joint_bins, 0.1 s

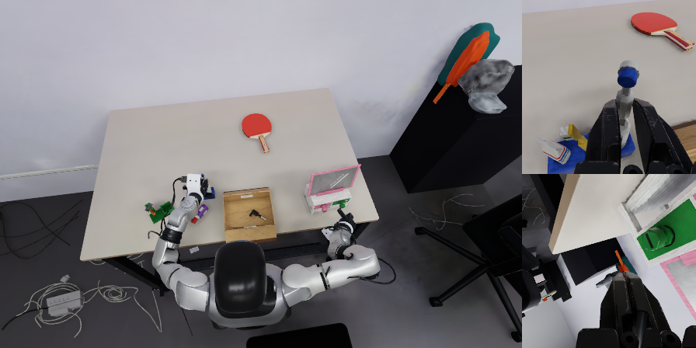R joints -68 -97 125 -23 -30 54 15, 275 -389 87, 71 -50 -50, 70 57 44, 0. L joints -43 45 -20 7 -64 43 18, 430 159 135, 90 -18 -40, -18 -98 3, 13. Camera -134 -40 1051, 54 -2 -84, -5 -100 -1

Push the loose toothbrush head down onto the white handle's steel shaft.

128 128 128 128 128 128 128 0 130 127 128 126 129 126 130 0
